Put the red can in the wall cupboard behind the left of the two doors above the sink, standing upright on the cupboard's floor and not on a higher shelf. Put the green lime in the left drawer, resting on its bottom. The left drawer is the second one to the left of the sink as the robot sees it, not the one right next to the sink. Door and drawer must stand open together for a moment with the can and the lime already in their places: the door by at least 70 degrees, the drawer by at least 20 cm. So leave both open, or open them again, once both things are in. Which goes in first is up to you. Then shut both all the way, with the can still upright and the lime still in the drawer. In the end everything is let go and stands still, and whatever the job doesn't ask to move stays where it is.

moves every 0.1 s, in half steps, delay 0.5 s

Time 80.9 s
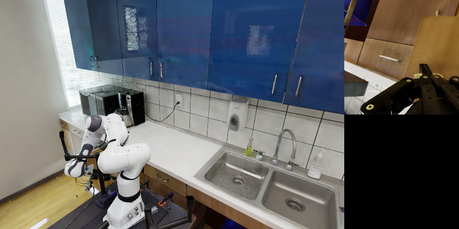C522 R391749538589541519466532588000e398624510

R502490506
R502490506
R514488520
R526488535
R542488557
R556490569
R577490599501500497500e532482516
R596488626e537482520
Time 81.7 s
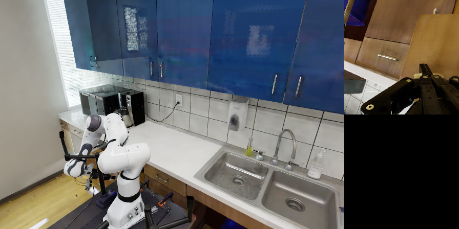C522 R390749539589541521465532588000e398623510

R609488643503498497500
R613486650503496497500
R610484647
R606486642503498497500
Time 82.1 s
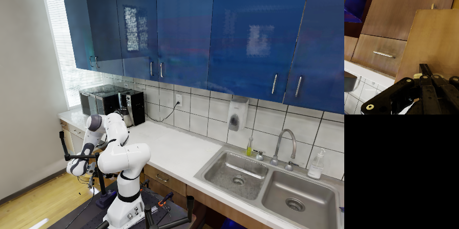C522 R395749546589540521465532588000e400623511

R590486622
R578490606
R560496582501498497500
R549502567
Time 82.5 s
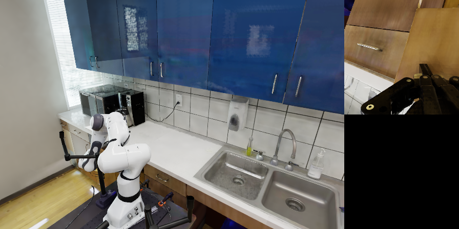C522 R411748566590538522464532588000e405622514

R538508552
R533512543
R529514538
R528514536
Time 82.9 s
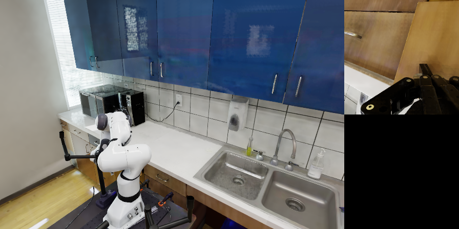C522 R423745583590537523465532588000e410623517

R525514533e507520506
R525514533e507520506
R525514533
R525514533
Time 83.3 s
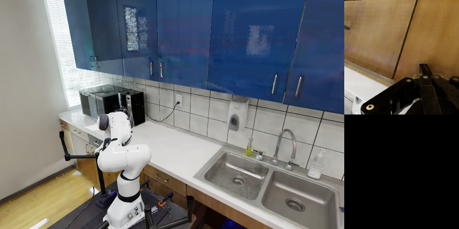C522 R427744588590536524464532588000e412623518

R525514533
R525514533
R525514533
R525514533
R498504494503500501540
R469494456503500501540
R447466421503500501540
R431440385503502501540
R439424382504504500540
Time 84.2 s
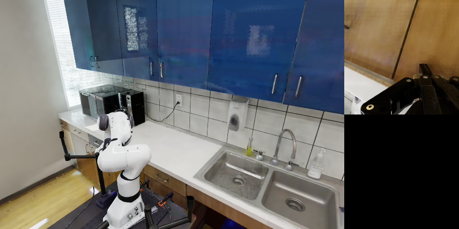C522 R427744588590536524464533588000e412623518

R457418396504504500540
R486438428504506500540
R508462452503506501539
R520482467503508501530
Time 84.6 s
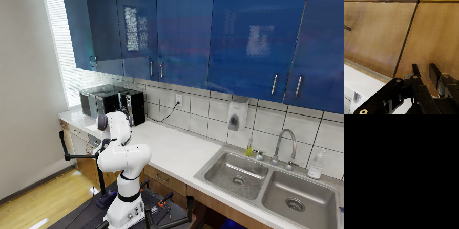C522 R420743582590536525463533587030e409620516

R519494471503508501521
R518498474503508501512
R514498475503508501500
R513496478504508500500
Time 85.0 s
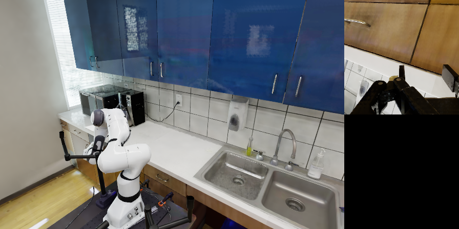C522 R412734573590536527461533586067e406613512

R513496478505508502500
R513496478505508502500
R513496478503508501500
R513496478503508501500
